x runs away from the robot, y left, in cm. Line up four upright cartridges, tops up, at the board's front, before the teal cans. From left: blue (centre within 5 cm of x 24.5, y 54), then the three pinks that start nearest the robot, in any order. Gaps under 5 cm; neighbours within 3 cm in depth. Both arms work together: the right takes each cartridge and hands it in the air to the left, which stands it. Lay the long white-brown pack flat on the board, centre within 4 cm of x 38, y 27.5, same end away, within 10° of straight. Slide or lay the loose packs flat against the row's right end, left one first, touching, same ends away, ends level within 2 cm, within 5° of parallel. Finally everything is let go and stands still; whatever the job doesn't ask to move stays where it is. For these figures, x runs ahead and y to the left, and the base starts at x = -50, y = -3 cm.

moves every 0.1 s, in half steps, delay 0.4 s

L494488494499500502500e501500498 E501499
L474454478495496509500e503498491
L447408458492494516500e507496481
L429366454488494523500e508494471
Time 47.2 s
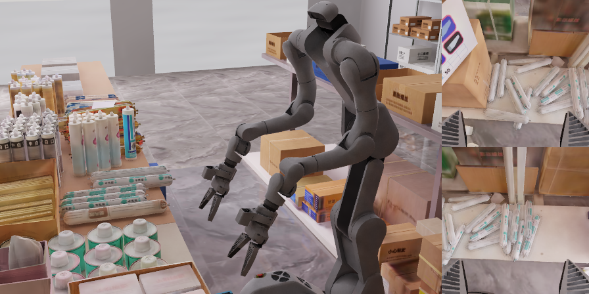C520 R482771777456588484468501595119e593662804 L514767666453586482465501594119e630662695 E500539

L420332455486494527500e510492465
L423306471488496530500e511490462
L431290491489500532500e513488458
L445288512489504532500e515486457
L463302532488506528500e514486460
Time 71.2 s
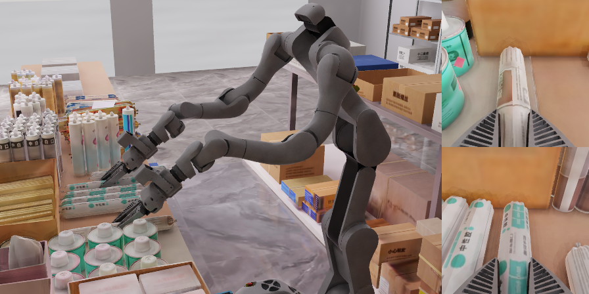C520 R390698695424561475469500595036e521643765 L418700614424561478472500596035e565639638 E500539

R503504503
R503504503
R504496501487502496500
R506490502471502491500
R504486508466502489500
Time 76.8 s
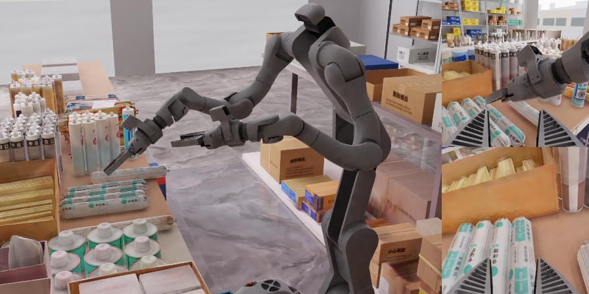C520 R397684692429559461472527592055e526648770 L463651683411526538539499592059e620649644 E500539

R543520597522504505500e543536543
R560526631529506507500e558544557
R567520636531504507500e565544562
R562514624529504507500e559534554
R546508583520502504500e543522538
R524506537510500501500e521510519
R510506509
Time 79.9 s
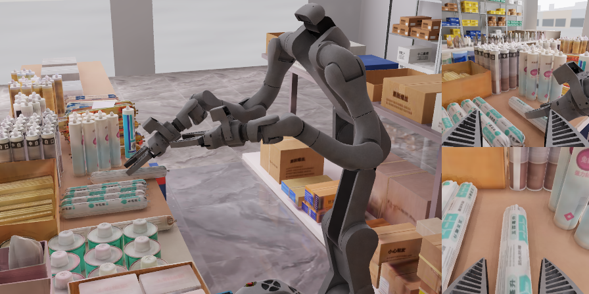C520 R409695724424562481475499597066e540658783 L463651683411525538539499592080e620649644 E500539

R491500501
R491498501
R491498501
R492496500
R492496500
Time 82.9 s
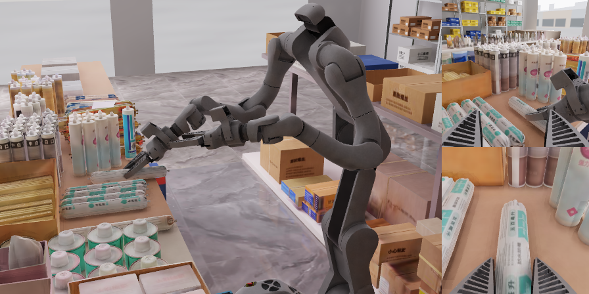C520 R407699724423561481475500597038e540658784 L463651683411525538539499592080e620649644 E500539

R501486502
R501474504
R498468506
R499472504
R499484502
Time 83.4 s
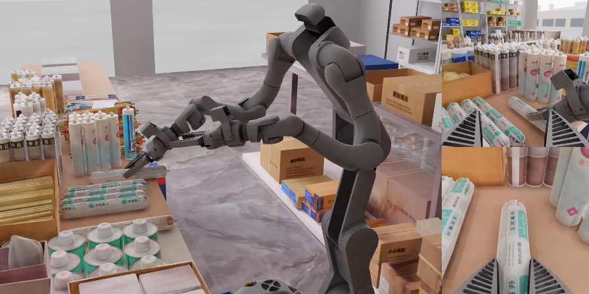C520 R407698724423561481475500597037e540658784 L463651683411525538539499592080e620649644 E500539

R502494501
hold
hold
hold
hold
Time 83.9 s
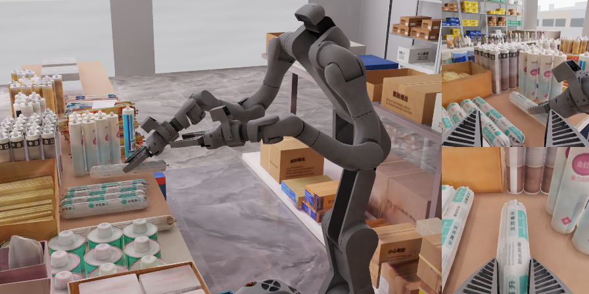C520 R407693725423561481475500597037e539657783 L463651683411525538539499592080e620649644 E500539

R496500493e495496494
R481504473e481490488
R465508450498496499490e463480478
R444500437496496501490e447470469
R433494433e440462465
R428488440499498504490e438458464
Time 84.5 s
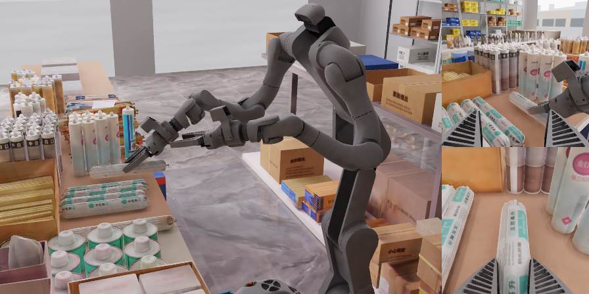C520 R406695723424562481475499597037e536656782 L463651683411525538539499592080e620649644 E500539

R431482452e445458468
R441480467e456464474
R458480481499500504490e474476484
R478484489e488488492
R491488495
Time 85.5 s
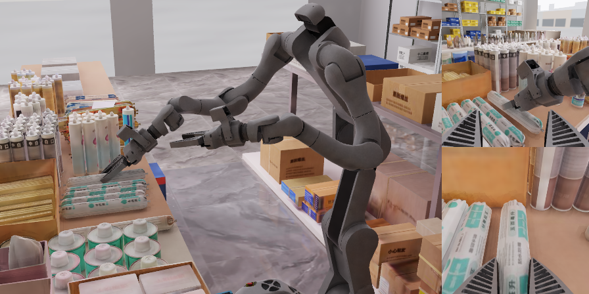C520 R389696706425562478471500596037e520645773 L463651683411525538539499592080e620649644 E500539

R498496499
hold
hold
hold
R500500500
R498502499
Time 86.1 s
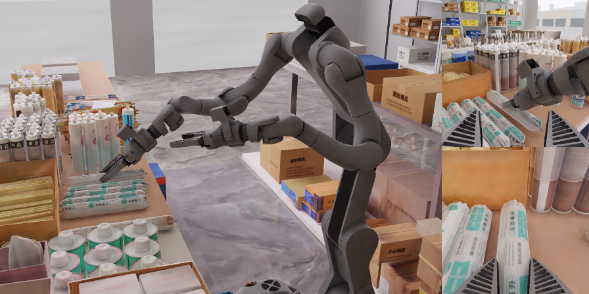C520 R388695706424561478471500596037e520645772 L463651683411525538539499592080e620649644 E500539

R498504499
R498504499
R499504498
R501504498
R501502498
R501504498
R501504498
R499504498
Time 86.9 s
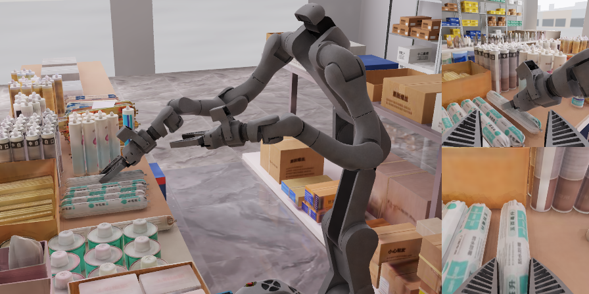C520 R388697706424561478471500596037e520645772 L463651683411525538539499592080e620649644 E500539

R498502499499502502490
R498502499
R500506500
R504510501
R504504499
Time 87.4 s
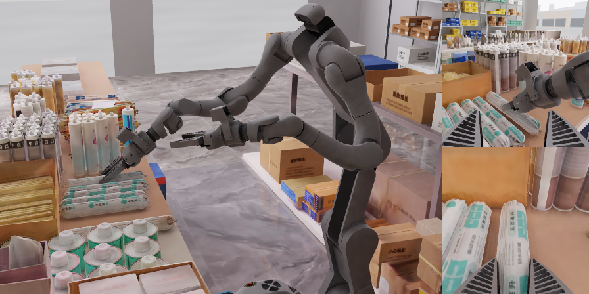C520 R387698706424561478472500596037e520645772 L463651683411525538539499592080e620649644 E500539

R504502499
R504504499
R504504501
R504504501
R502504501
R502502501
hold
R502500501500500500519
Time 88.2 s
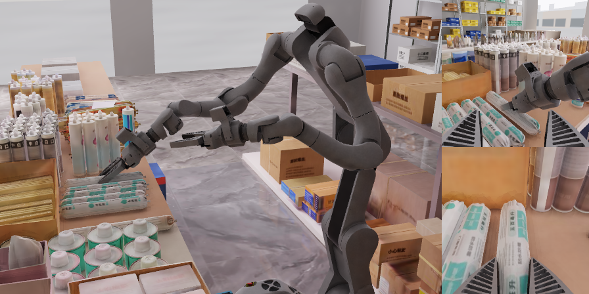C520 R387698705423560478472500596037e520645772 L463651683411525538539499592080e620649644 E500539

R502500501500500500519
R500500500500500500518
hold
hold
hold
hold
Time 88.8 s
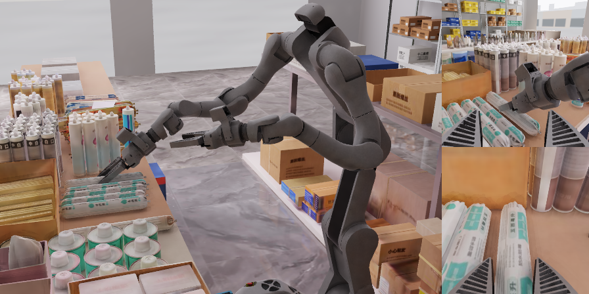C520 R387698705423560478472500596054e520645772 L463651683411525538539499592080e620649644 E500539

R504494501487498494500
R506488502473498492500
R507492512468500488500
R510498509466498488500
R507494511466498488500
R507492512466500488500
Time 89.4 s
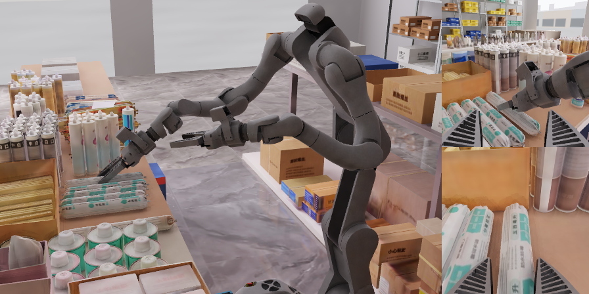C520 R387696705425560472472510595054e521646774 L463651683411525538539499592080e620649644 E500539

R505490510466500489500
R506490508466498489500
R507498498481500494500
R509504486
R510502480
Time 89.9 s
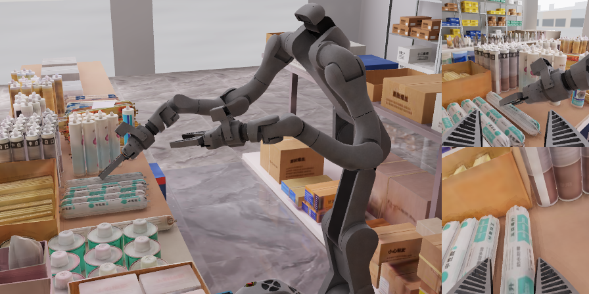C520 R388693706432555452473541587054e522648780 L463651683411525538539499592080e620649644 E500539

R511502476
R512502474
R511502478
R507500483
R507500485
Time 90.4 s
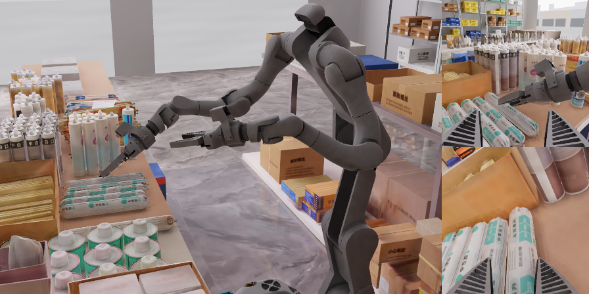C520 R390693704433553448474549583055e523649781 L463651683411525538539499592080e620649644 E500539

R509500486
R509500486
R509488492508498500500
R511478499516498503500
R512468502517498505500
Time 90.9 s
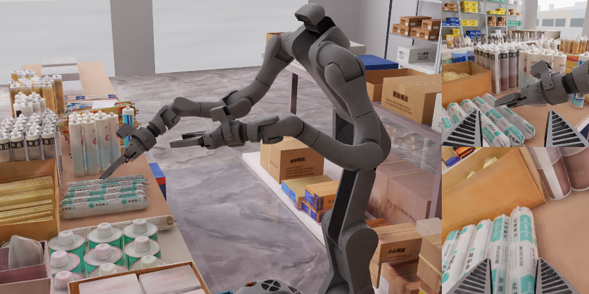C520 R391693700433553448474549583056e523649779 L462651683411525538539499592080e620649644 E500539

R510474503515498505500
R510476503515498505500
R508474507517498505500
R508470507519498506500
R506476506517498505500
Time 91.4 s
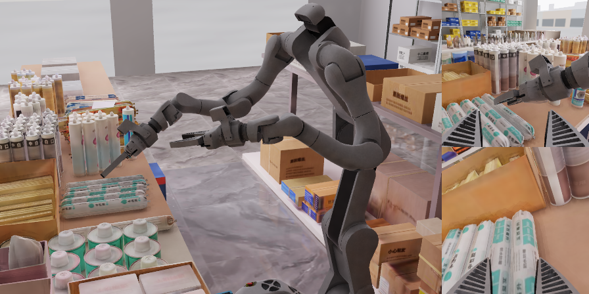C520 R392689700431556454473540588056e523649778 L462651683411525538539499592080e620649644 E500539

R506484502508498502500
R504494501
hold
hold
hold
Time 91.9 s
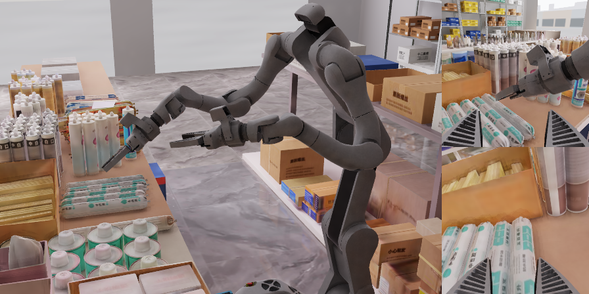C520 R393683702429558460471528592056e523648777 L462651683411525538539499592080e620649644 E500539

hold
hold
hold
hold
hold
hold
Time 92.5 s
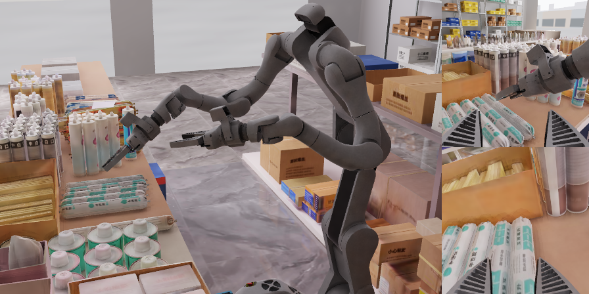C520 R394684702429558460471527592056e523648777 L462651683411525538539499592080e620649644 E500539

R502500501502502501500e506502495
R506500508505504506500e519510493
R511498520507508511500e540522493
R520500536510514516500e561532492
R523492553509520519500e581538489
R528478573508526521500e594538487
R535466598508530521500e602536487
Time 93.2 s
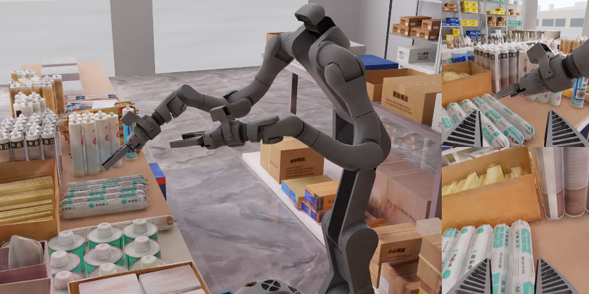C520 R394682704426557464472523593056e527650776 L462651683411525538539499592080e620649644 E500539

R542456624508536523500e610530488
R550450649508542523500e614524489
R562446667508544521500e612514488
R567444676509544517500e605506491
R573448671509542513500e593500491
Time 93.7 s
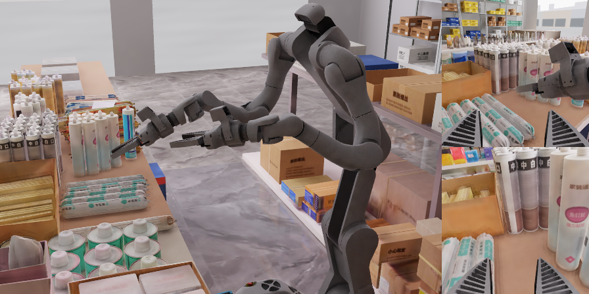C520 R400674727410543489492509599056e547657773 L463651683411525538539499592080e620649644 E500539

R571454651507538512500e580496493
R560466619505530510500e562494496
R540480573505518506500e539496497
R519490533501508502500e519498500
R507496511
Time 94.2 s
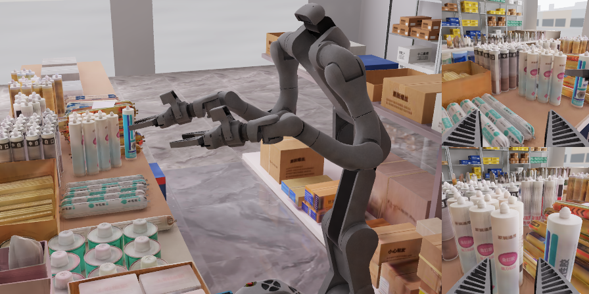C520 R415659769408528527528501596056e568660771 L463651683411525538539499592080e620649644 E500539

R505498506
R503500505
R503498505
R503498503
hold
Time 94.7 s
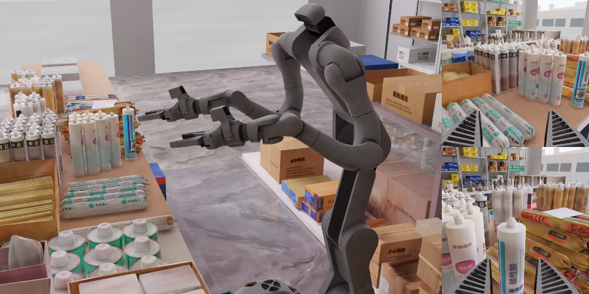C520 R420657778409525534535499594056e575659770 L463651683411525538539499592080e620649644 E500539

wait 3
R489500503500500500508
R477504506500500500508
R469504505500500500505
R477500499
R479498500
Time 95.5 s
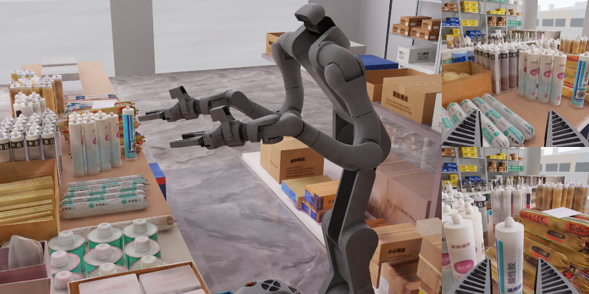C520 R420657779410525535536499593058e574659770 L463651683411525538539499592080e620649644 E500539

R477500501
R474500503
R477498501
R479498500
R481498500
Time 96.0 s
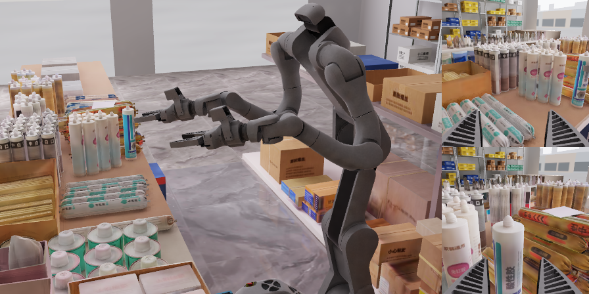C520 R415659780410526535536499593062e570659770 L463651683411525538539499592080e620649644 E500539

R481498500
R484498499
R484498499
R485498500
R488496498
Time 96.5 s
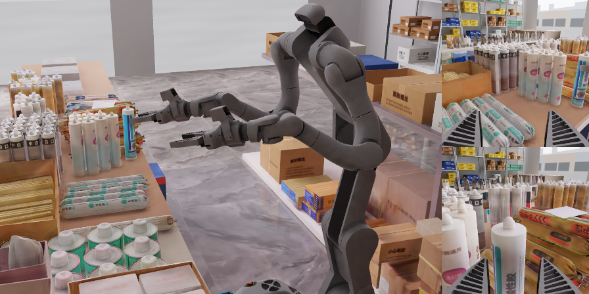C520 R410660782410526535536499593062e567659770 L463651683411525538539499592080e620649644 E500539

R488496498
R488498498
R488498498
R490496499
R490496499
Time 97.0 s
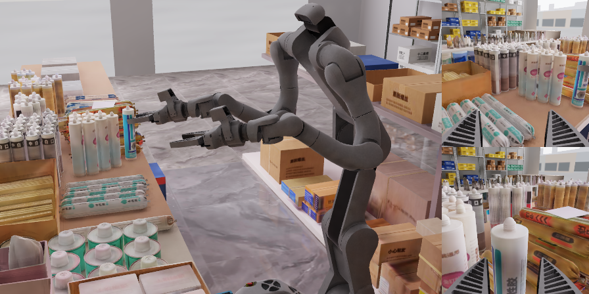C520 R408661782410526535536499593062e565659770 L463651683411525538539499592080e620649644 E500539

R490496499
R490496499
R492496498
R492496498
R490496499
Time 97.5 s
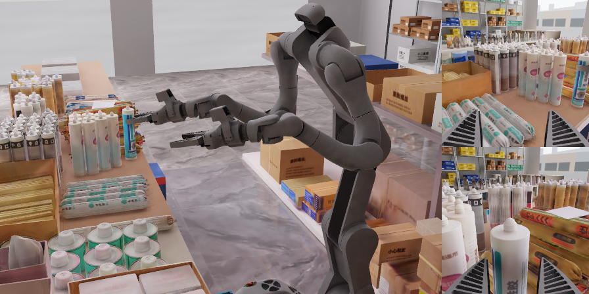C520 R406661782410526535536499593062e564659770 L463651683411525538539499592080e620649644 E500539

R490496499
R490496497
R492496498
R492496500
R490498499
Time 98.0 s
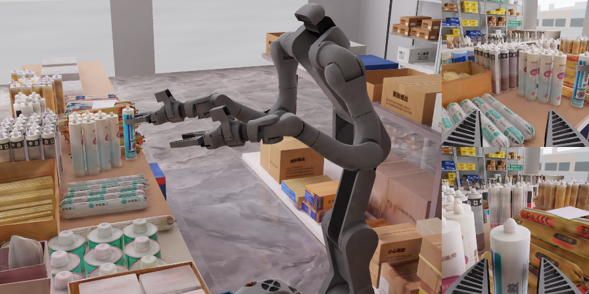C520 R405661783410525535536499593062e563659770 L463651683411525538539499592080e620649644 E500539

R492496498
R494494498
R496494499
R497494497
R497496497
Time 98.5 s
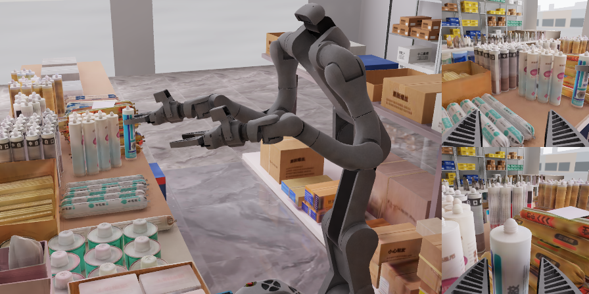C520 R404662783410525535536499593062e562659770 L463651683411525538539499592080e620649644 E500539

R496496499
hold
hold
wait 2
R500500500500500500472
R502500501500500500472
